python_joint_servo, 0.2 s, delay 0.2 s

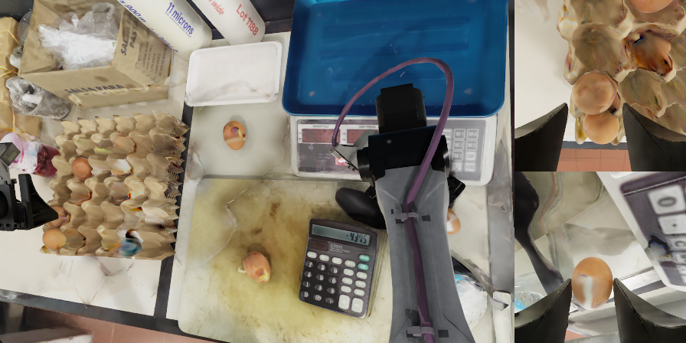R joints 8 121 94 -64 0 -46, 374 -203 53, -2 0 -100, 81 -59 -2, 39. L joints 43 122 110 -64 13 40, 339 519 121, 33 0 -94, 2 -100 1, 53. Camera 290 -200 744, 19 38 -90, 8 -92 -37
right.servo_j([0.143, 2.120, 1.649, -1.120, 0.002, -0.801])
right.gripper.move(0.039)
left.servo_j([0.746, 2.124, 1.921, -1.118, 0.229, 0.694])
left.gripper.move(0.053)

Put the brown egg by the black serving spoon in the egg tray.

right.servo_j([0.172, 1.990, 1.727, -1.194, -0.108, -0.810])
right.gripper.move(0.027)
left.servo_j([0.678, 2.209, 2.230, -1.284, 0.222, 0.616])
left.gripper.move(0.052)
